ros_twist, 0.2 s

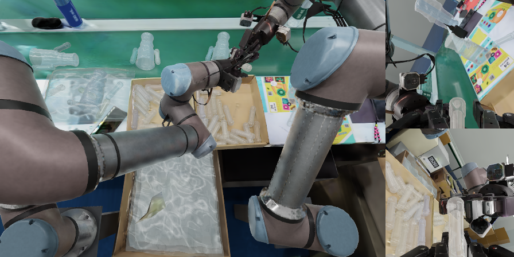R 545 -201 201, -67 68 -29, 8 45 89, 22. L 504 -220 216, 45 -79 -43, -51 17 -84, 46. Camera 86 -9 757, 35 -3 -94, -4 -100 2

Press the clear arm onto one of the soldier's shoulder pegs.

right_twist: {linear: {x: 0.000, y: 0.000, z: 0.000}, angular: {x: 0.00, y: 0.00, z: 0.00}}
right_gripper: {position: 0.000}
left_twist: {linear: {x: 0.000, y: 0.000, z: 0.000}, angular: {x: 0.00, y: 0.00, z: 0.00}}
left_gripper: {position: 0.046}
